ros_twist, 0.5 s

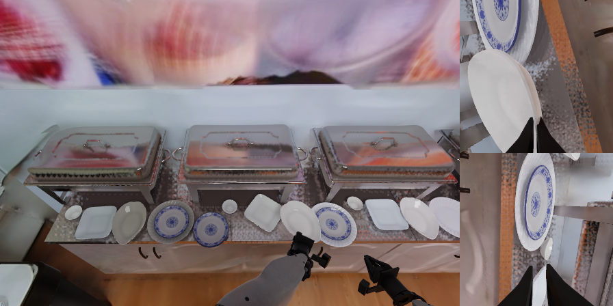R 417 -454 90, 89 20 -40, 39 9 91, 12. L 507 -237 60, 68 -36 -63, -56 29 -78, 3. Base. Camera 159 62 980, 66 -1 -75, 0 -100 0

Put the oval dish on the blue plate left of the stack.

right_twist: {linear: {x: 0.000, y: 0.000, z: 0.000}, angular: {x: 0.00, y: 0.00, z: 0.00}}
right_gripper: {position: 0.012}
left_twist: {linear: {x: -0.029, y: -0.002, z: 0.082}, angular: {x: 0.24, y: 0.19, z: 0.00}}
left_gripper: {position: 0.000}
cmd_vel: {linear: {x: 0.000, y: 0.000}, angular: {z: 0.000}}
